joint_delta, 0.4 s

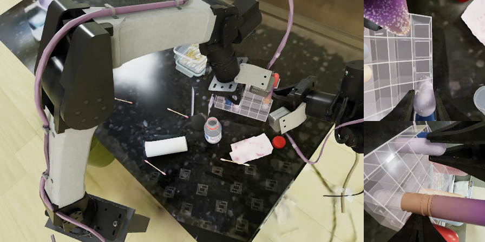R joints 18 117 48 37 -42 -110, 394 -63 67, 39 84 -39, 19 34 92, 0. L joints -32 130 105 -59 18 64, 367 21 66, -6 -32 -95, -99 13 2, 19. Camera 52 -1 554, 39 26 -88, 28 -95 -15

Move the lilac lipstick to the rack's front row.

R497510493460519503500 L499504518491499494487
